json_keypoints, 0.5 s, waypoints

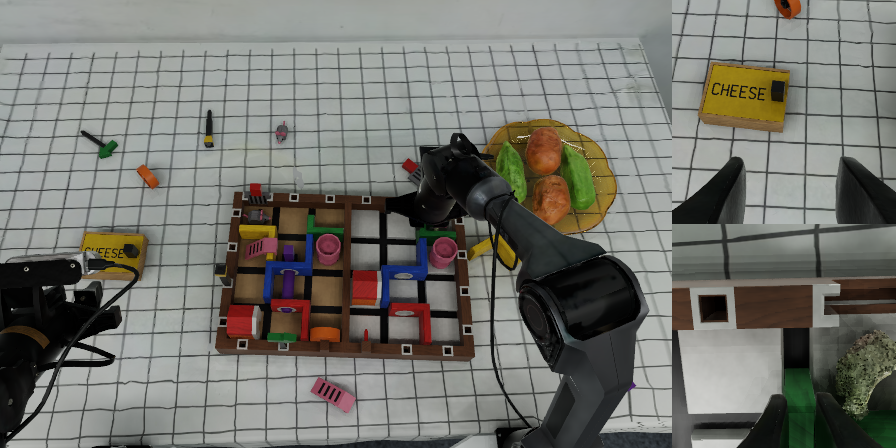R 371 -180 58, 10 -1 -100, -7 -100 0, 12. L 206 300 235, 67 2 -74, 4 -100 0, 37. Camera 0 -2 866, 42 -3 -91, -4 -100 2
{"right": {"points": [359.6, -178.6, 177.8, 372.3, -164.3, 58.3, 370.0, -195.8, 58.4]}, "left": {"points": [124.9, 296.8, 323.9, 206.7, 270.9, 235.2, 204.6, 328.1, 235.1]}}

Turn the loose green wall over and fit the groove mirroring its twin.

{"right": {"points": [357.1, -179.0, 232.1, 371.8, -169.5, 113.0, 370.3, -189.4, 112.9]}, "left": {"points": [144.7, 232.4, 337.6, 220.5, 158.4, 276.3, 225.6, 199.4, 251.9]}}
